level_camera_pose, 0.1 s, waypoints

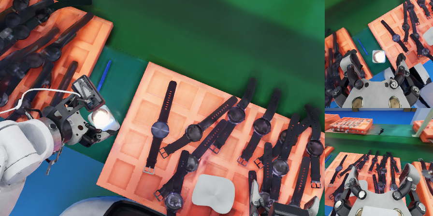R 256 972 18, 24 25 94, 97 1 -25, 120. L -142 1016 182, 56 71 43, 60 0 -80, 101. Camera 1181, 0 98 19, 100 0 0
R564743255524525594597501475120 L465754295556571543560500420101

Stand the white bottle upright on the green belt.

L465754295556570544561500421100
